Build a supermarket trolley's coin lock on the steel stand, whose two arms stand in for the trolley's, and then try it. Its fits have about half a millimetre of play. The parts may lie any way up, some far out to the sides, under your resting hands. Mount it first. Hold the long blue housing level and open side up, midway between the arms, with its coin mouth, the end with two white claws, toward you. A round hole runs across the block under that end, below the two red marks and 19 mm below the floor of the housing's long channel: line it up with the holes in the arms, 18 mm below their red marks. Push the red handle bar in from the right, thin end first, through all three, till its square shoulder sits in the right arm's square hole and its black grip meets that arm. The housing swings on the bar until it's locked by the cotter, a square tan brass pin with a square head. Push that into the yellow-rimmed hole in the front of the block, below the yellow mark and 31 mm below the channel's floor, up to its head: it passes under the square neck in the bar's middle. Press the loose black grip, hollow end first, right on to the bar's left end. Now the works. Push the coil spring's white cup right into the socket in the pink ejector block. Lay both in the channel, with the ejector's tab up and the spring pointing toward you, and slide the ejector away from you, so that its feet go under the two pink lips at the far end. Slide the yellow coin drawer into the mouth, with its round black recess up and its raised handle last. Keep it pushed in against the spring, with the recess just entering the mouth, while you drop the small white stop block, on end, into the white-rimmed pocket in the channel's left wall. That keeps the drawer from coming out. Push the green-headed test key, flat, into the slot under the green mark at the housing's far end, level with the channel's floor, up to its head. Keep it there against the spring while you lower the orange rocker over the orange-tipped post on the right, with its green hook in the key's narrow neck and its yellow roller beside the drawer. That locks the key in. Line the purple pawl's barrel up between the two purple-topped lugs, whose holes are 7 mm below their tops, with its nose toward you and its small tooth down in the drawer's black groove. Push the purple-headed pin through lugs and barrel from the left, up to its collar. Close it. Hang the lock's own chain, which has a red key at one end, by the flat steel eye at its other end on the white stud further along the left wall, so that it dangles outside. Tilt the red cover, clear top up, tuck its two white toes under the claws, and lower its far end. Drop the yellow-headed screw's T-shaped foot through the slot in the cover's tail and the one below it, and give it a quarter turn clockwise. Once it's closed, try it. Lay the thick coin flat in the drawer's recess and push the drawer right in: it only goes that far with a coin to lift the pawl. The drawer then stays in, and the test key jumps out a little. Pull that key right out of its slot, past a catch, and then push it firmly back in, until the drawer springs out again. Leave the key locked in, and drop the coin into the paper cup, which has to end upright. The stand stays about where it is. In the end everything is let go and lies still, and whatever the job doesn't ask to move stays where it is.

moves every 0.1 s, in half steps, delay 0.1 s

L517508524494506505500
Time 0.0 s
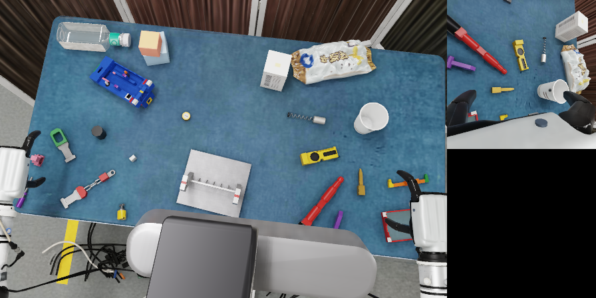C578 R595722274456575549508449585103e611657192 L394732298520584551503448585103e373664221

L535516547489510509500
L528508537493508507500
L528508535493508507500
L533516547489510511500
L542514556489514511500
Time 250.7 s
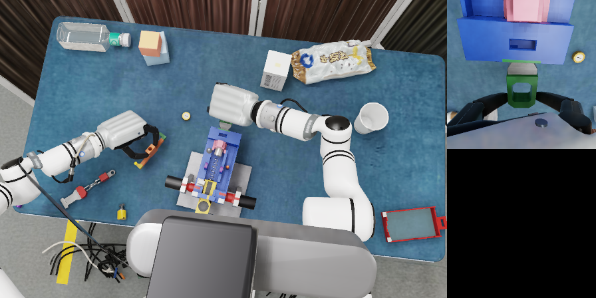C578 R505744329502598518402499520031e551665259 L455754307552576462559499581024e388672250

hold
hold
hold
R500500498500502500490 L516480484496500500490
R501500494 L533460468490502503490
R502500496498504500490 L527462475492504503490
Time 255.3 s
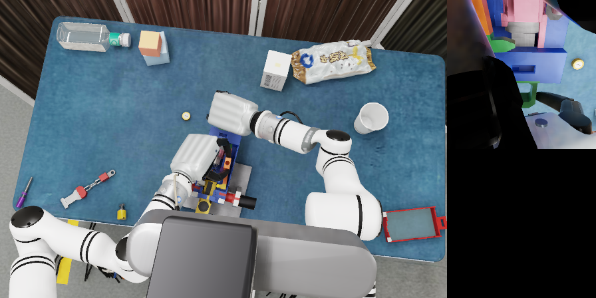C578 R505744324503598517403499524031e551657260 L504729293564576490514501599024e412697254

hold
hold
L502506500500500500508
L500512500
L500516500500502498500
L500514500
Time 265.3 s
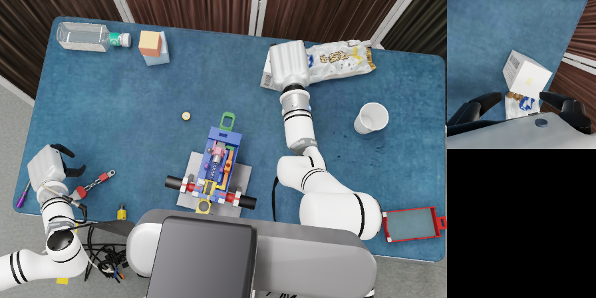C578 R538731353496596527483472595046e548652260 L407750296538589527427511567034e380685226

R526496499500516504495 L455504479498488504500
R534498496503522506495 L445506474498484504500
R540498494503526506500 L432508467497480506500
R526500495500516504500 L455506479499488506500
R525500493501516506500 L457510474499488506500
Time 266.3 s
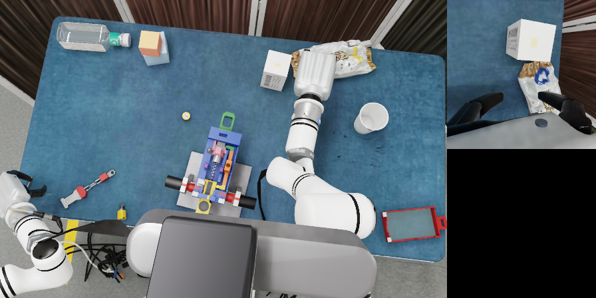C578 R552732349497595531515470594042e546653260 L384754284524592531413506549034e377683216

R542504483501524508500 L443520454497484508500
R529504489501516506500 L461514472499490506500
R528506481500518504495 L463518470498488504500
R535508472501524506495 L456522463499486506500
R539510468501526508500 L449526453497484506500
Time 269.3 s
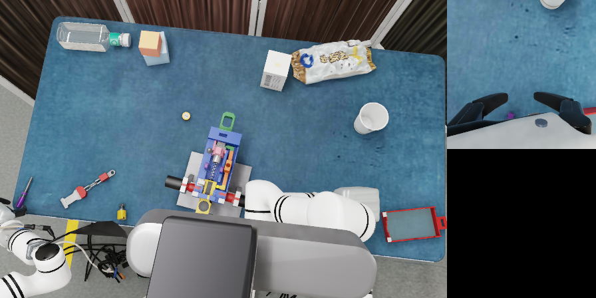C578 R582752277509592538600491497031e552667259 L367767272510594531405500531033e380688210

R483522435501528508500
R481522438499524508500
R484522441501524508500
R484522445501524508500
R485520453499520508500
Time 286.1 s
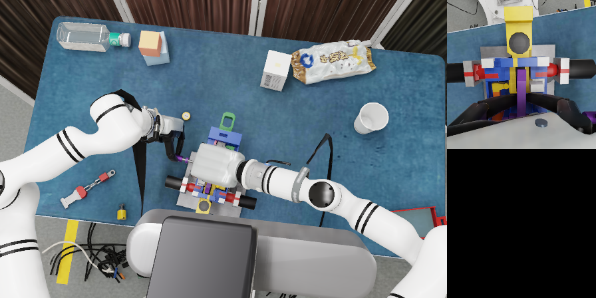C578 R494739285494598482404499528008e589666243 L474739298518565426515572568013e413663270

R502506498 L504498498
R502506498
R502506498
R502506498
R502506498
R502506498
R502506498
R502506498
R502506498
R502506498
R502506498
R502506498
R502506498
R502506498 L506500497
R502506498 L512500495
R502506498 L512500497
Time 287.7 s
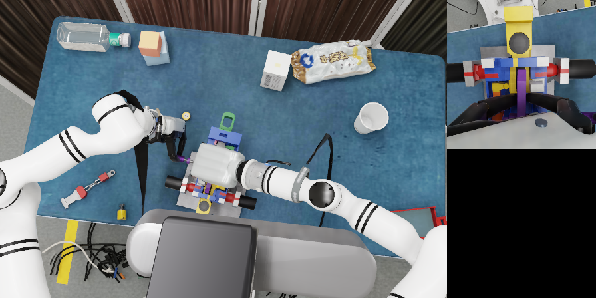C578 R494739285494598482404499528008e589666243 L475739298518565426515572568013e414662270

R502506498 L508502497
R502506498 L508502497
R502506498 L508502497
R502506498 L508502497
R502506498 L508502497
R502506498 L508502497
R502506498 L508502497
R502506498 L508502497
R502506498 L508502497
R502506498 L508502497
R502506498 L508502497
R502506498 L508502497
R502506498 L508502497
R502504498502498498500 L506502497
R502504498502494498500 L504502500
R502504500 L504502500
R502502500 L504502498
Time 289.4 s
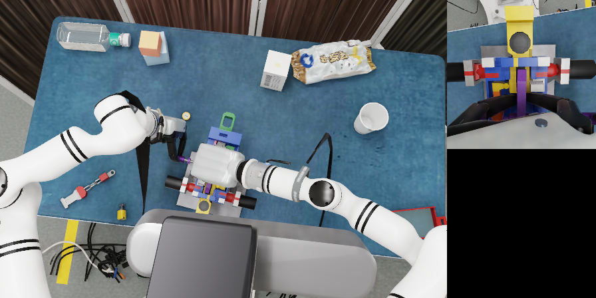C578 R495739285494598482404499526008e589666244 L475739297517565426515572568013e414662270

R502502502 L504500498
R502500502 L504500500
R502502502 L504500500
R502506502
R502504502
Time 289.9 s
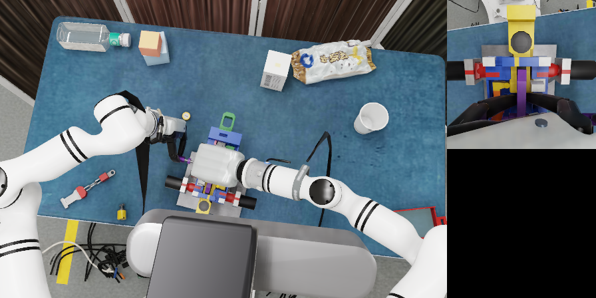C578 R495739286495598482403500526008e589666244 L475739297518565426515572568013e414662270

R500500498
L506500497
L508500497
L506500499
hold
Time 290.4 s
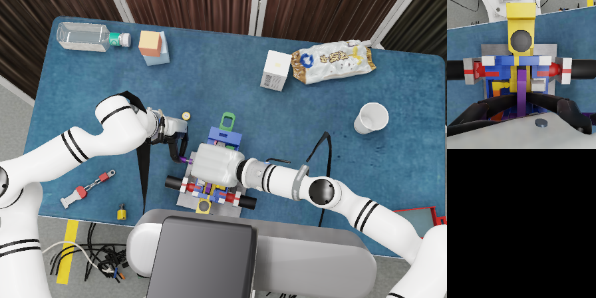C578 R495739286495598483403500526008e589666244 L476739297518565426515572567013e415663270

hold
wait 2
L506500499
L512500497
L514500497
L514500497
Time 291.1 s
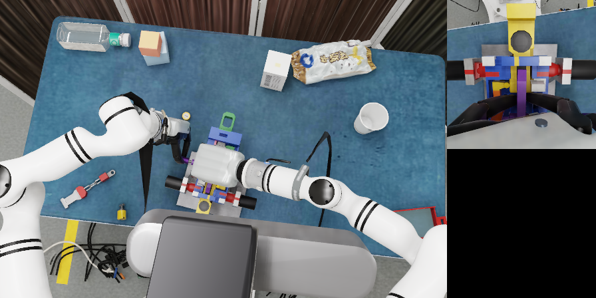C578 R495739286495598482403500526008e589666244 L478739296518565426515572567013e416663271

L510500497
L504500500
hold
hold
hold
R500500500500500500521 L500500500502500500504
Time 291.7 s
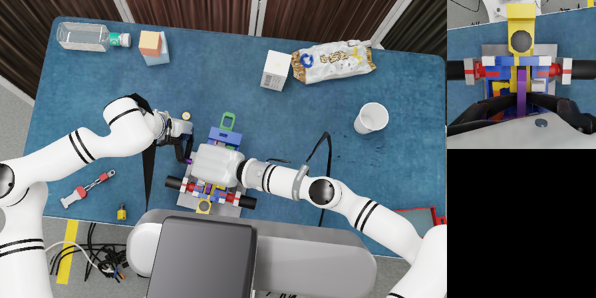C578 R495739286495598482403500526008e589666244 L479739296518565426515572567013e417663271

R500500500500500500521
R500500500500500500511
R500500502500500500505
hold
hold
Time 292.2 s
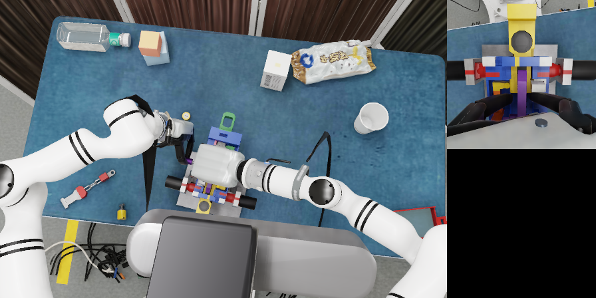C578 R495739286495598482403500525020e589665244 L480739296518566427516572568013e417663271

hold
R500484504
R501470506
R501458508
R501454508
R528470517502506502500
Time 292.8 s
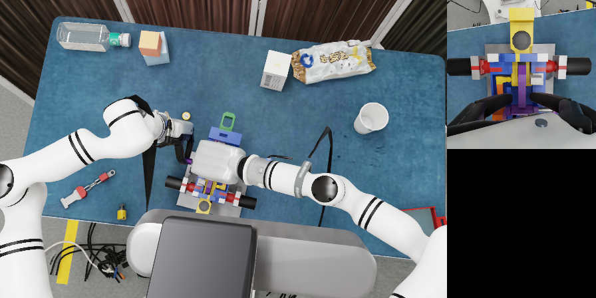C578 R495732287495598482403500526020e590662243 L479739296518566427515572568013e416663271

R557490526502514504500
R552502521502512504500
R550500521502512504500
R559498522500514504500
R571500529502518504500
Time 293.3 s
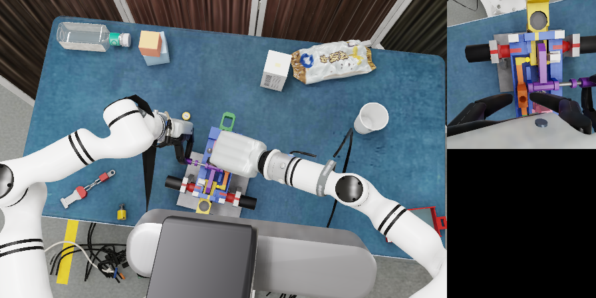C578 R508731292490598484407496536020e596662236 L479739296518566427515572568013e416663271

R546498517502510504500
R546498515500510504511
R558496518502514504511
R575498522502518502507
R548496513500510502500
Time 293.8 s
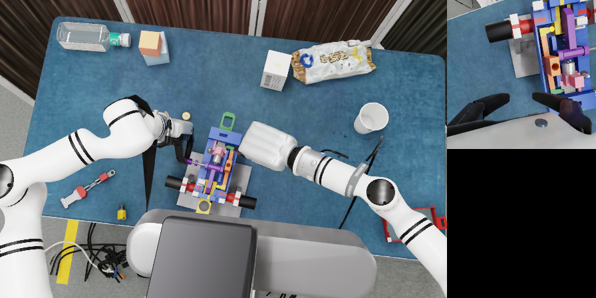C578 R521730296486598487411493545027e601665228 L479739296518566427515572568013e416663271

R547498511502510502511
R562498512502514502511
R576500516502518502507
R547498511502510500500
R547500507500510500511 L502500500
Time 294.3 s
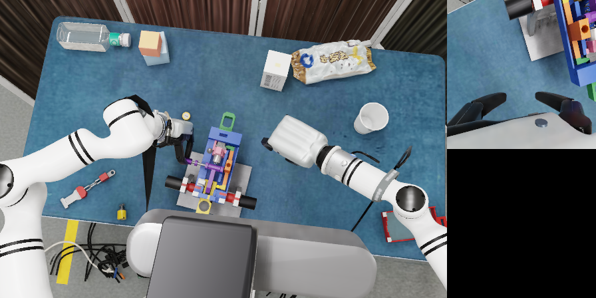C578 R535730300484598491416491554035e605667220 L479739296518566427515572568013e416663271

R561498508502514502511 L504500500
R580502512502518500507 L506500499
R551500507500512500500 L506500499
R549500503502512500511e507510473 L508500499
R562500501502514500511e508514463 L510500499
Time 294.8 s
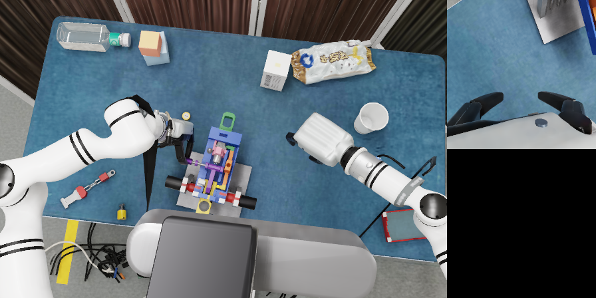C578 R549729302482598494423490563046e608668214 L480739296518566427515572568013e417662271

R577502502502518500507 L510500497
R548500501502512500500 L506500499
R548500497500510500511 L506500499
R562498495502514500511 L508500499
R580502493502520498507 L510500497
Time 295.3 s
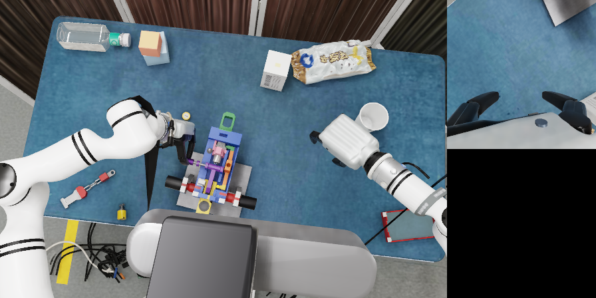C578 R564729301482598497431489572056e609669206 L481739296518566427515572568013e418662271

R550502495500512498500 L508500499
R550500493502512498511 L508500499
R563498487502516498511 L510500497
R579502484500520496508 L512500497
R549500491500512498505 L510500499
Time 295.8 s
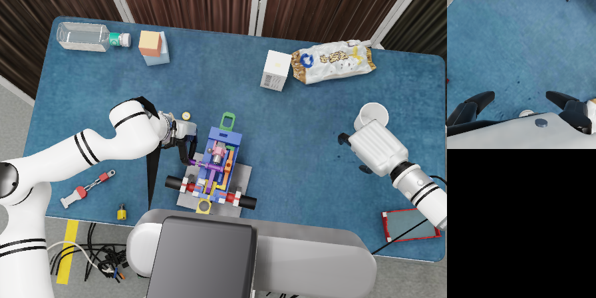C578 R578730299483599500440490579064e610669199 L482739295518566427515572568013e418663271

R549500487502512498511 L510500499
R560498477502514496511 L510500497
R573502472500520496507 L510500497
R545500485500512496500 L508500499
R544504479500512496512 L506500499
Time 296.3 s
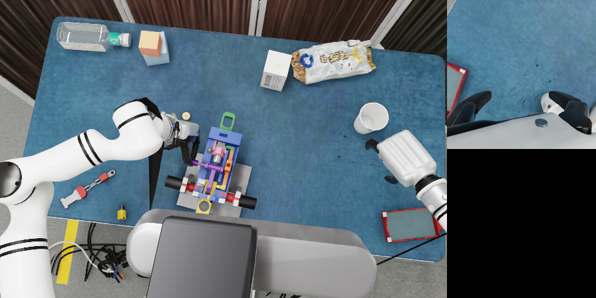C578 R592730295485599502450491586071e610668191 L483739295518566427515572568013e419663272

R555508470500516496512 L504500500
R571512464499520494507 L504500500
R542506479500512496500 L504500500
R538516476500510496511 L504500500
R545528465500514496511e488522465
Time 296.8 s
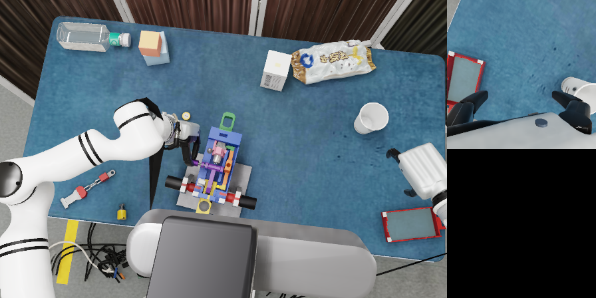C578 R604732288490599503460493591085e609668184 L483739295518566427515572568013e420663272

R554538456498518496506
R535520474500512498500
R533522474500510496505
R540532463497512494505
R549542452498516496500
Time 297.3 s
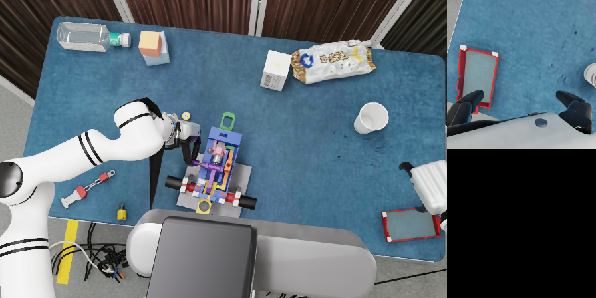C578 R613739281493600503469495595089e606672177 L484739295518566427515572568013e420663272

R531526471500512498500
R527526469498510498500
R532534460497512494500
R541544447497516494500
R527528467498510498500
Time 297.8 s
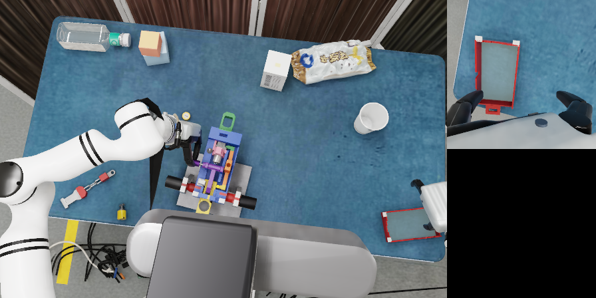C578 R621747271497600502479497598090e603677171 L484739295518566427516572568013e420663272

R523528471498508498500
R525532467500508496500
R526536463498510496500
R521528470498510498500
R512516483500506498500
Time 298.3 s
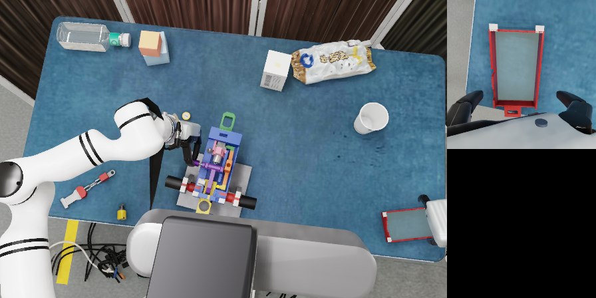C578 R627756263499600501487499599090e599682168 L484739295518566427515572568013e420663272

R509518491
R506520495
R504522496
R502516498
R502514498
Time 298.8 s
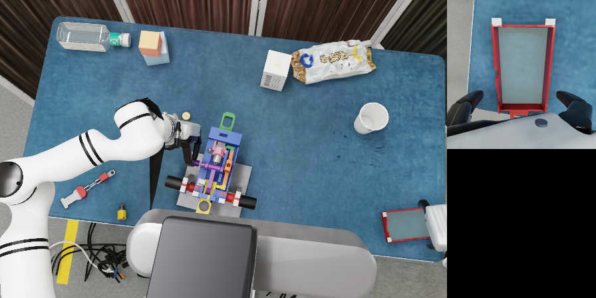C578 R629760261500600500488500599090e597686168 L484739295518566427515572568013e420663272

R502514500
R502516500
R502514500500502500500
R502508498
hold
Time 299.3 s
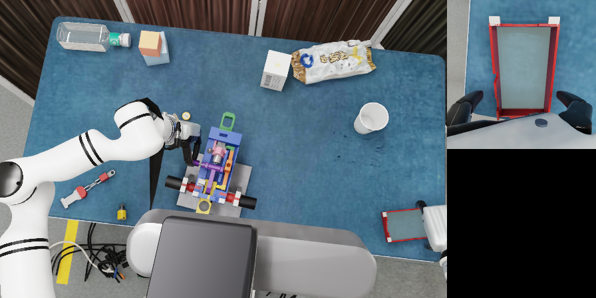C578 R629763261499600501489499599090e596688169 L484739295518566427515572568013e420663272

hold
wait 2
L506500497498500500490
L510500497
L510500497
L506502497
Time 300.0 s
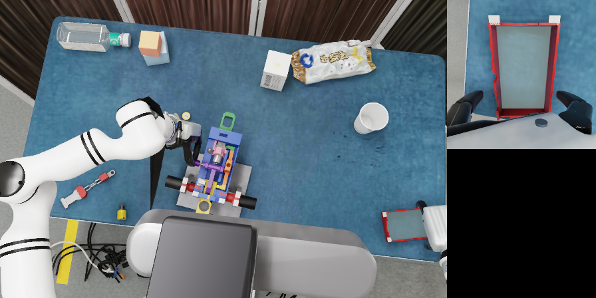C578 R629763261500600501489499599090e596688169 L484739295518565426515572568013e421663272

L506502497
L506502497
L506502497
L506502497
L506500497
L506500497
L506500497
L506500497
L506500497
L506500497
L506500497
L506500497498500498522
L506500497498500498522
L506500497498500498513
L500500500500500500505
hold
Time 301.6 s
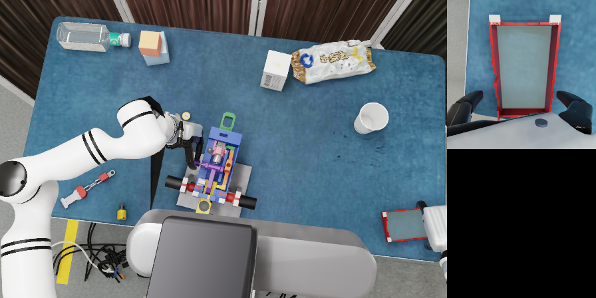C578 R629763261500600501489499599090e596688169 L485739295519564426515573567025e421663272

hold
hold
L485486526502498502500
L475474551504496502500
L481478544
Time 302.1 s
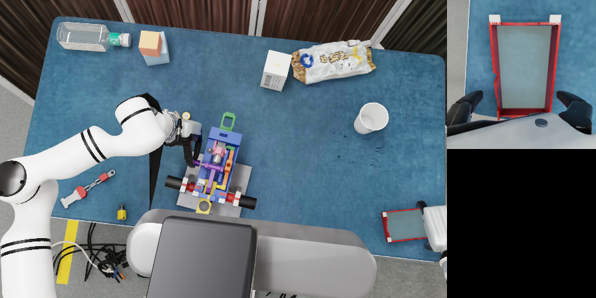C578 R629763261500600501489499599090e596688169 L483737299518566427514572568025e420663272

L475512525506492501500
L462540520510490503500
L446550524513488505500
L465534516510492501500
L463534512510492503500
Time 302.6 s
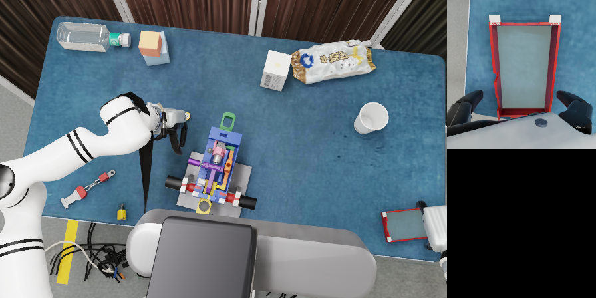C578 R629763261500600501489499599090e596688169 L474744305524571434507567574025e414665270

L455542515512490503500
L443552514515488504500
L463536508510492503500
L458530502510492503500
L446530506514486502500
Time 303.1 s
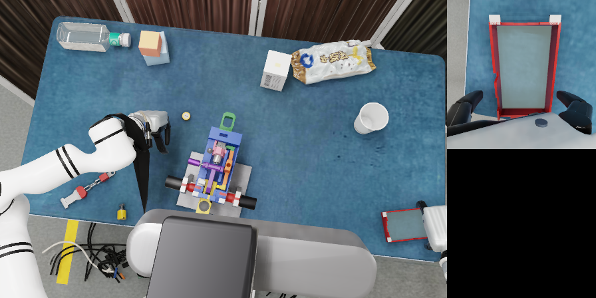C578 R629763261500600501489499599090e596688169 L465753308528578443499559581025e407669266

L428536504517484506500
L454522503513492505500
L451514497513492505500
L441508494519484504500
L426510490519482508500
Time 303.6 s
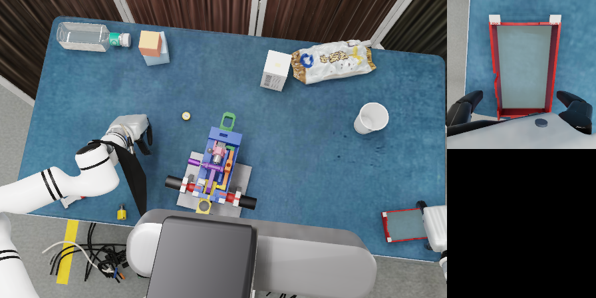C578 R629763261500600501489499599090e596688169 L450759308533586460485546588025e396674257

L430506483519484508500
L429502477521482506500
L439502476519484506500
L444502470519482506505
L442502464523480506505
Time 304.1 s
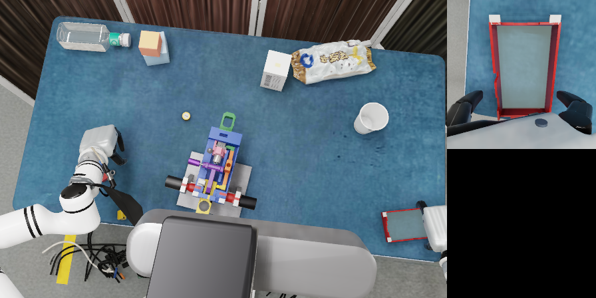C578 R629763261500600501489499599090e596688169 L435759303535592483469529591026e387681243

L450506467517484506500
L456510464517482506500
L458512462523480504500
L466514465515484504500
L473502471515486504500
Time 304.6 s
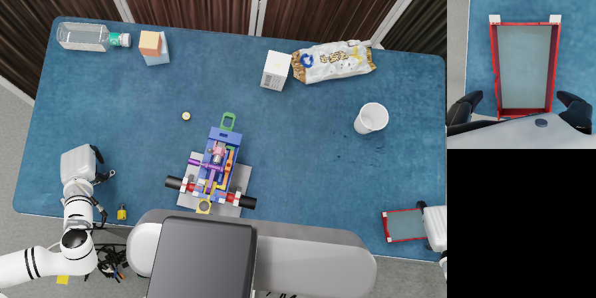C578 R629763261500600501489499599090e596688169 L423762294532595504453512588027e384690228

L475494473517486504500
L475496471515486504500
L486496481510490503500
L495508492504494502500
L500516498
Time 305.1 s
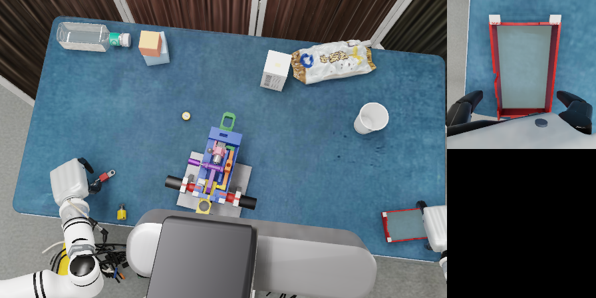C578 R629763261500600501489499599090e596688169 L419761289529594517445501583027e386696220

L502518500
L502516500502498502500
L502514502
L500516500
L500514500502498502500
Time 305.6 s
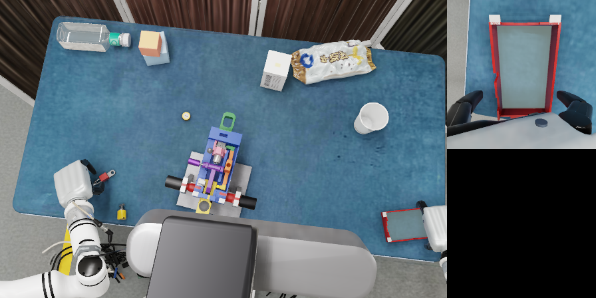C578 R629763261500600501489499599090e596688169 L420765289528594519444500583027e388699219

L500508500
hold
hold
hold
R498516502 L500516504
R498534502 L507534507
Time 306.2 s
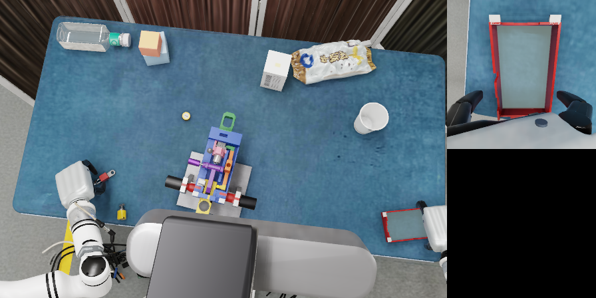C578 R629765260500600500489500599090e596689169 L420767290527594520443499582027e390701219

R494534505 L513534507
R496528504 L511526505
R498512504500498500460 L506514503500502500470
R498502504500498500460 L504506502498502500470
R498498504500500500460 L502500502500500500489
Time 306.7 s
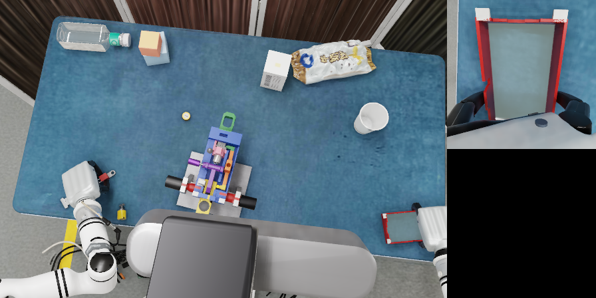C578 R629770261500600500489500599077e594693172 L421773291527594519443500582015e392703220

R498498504500500500460 L500500500500500500489
R498498502500498500460 L500500500500500500489
hold
R500478502 L498480500
R500458502 L498460500
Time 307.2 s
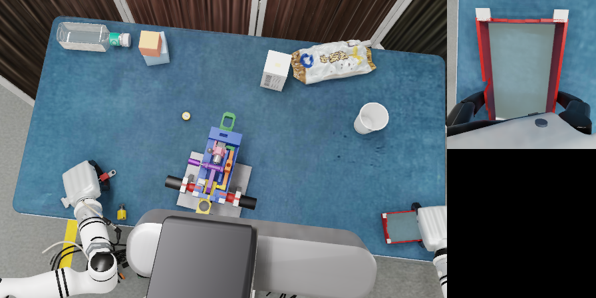C578 R629769261500600500489500599077e595691171 L422771291528594519443500582015e392702220

R500440500 L498440502
R500430500 L498430502
R500456502 L498454502
R500486500 L498484502
hold
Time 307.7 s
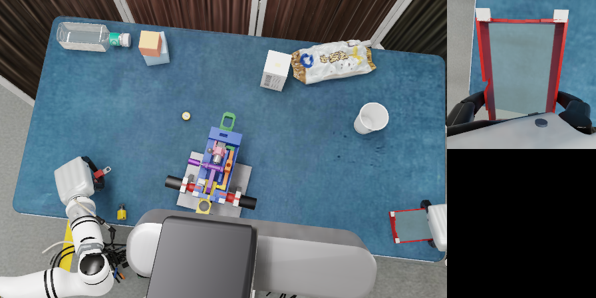C578 R629758261500600500489500599077e598684167 L422760291528594520443500582015e389700221

hold
hold
hold
R493486507499500488490 L522488516500508500490
R485470512499498476490 L544478534500516500490
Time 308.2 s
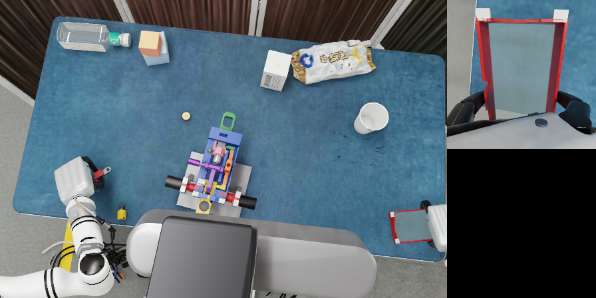C578 R629757261504600499489501599077e597683166 L423759292527594518445500583015e390699223

R485476510500496484490 L537480528500512498490
R489478507500498484490 L537480526500512498490
R489472509499498476490 L546476533500516500490
R481466512499496474490 L555470540502518500490
R483466512499496472490 L556472536500518498490
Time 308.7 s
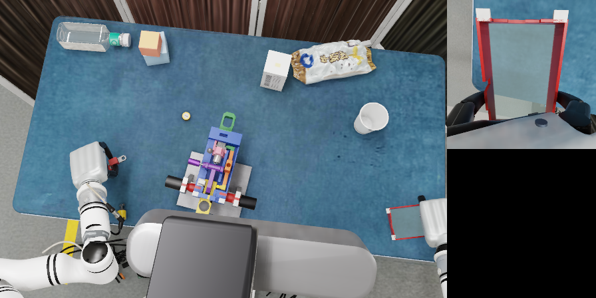C578 R625749264523597500486503599077e597678162 L435753300530594514457500590015e392698232

R485466512499496472490 L558470534500520498490
R483466512501496474490 L558470534500520500490
R483470512501496474490 L558468530500520500490
R481472510499496474490 L559468526500522498490
R481472512499496474490 L559468524500522498490
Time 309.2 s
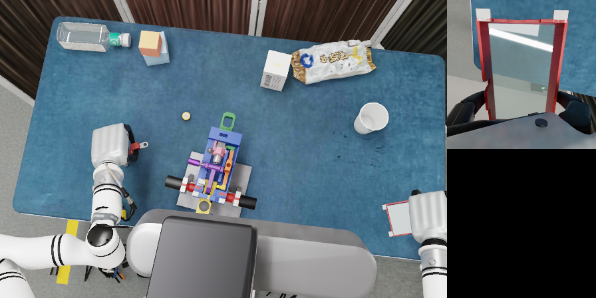C578 R621742266546589500485508599077e599673162 L450746308532594508474501597015e395694243

R480472516501496474490 L562466517500522500490
R480476516501496472490 L564464511500522500490
R479478514499496474490 L563464509500522498490
R479478514499498476490 L563464503500522498490
R479478514501496474490 L562464497500524500490
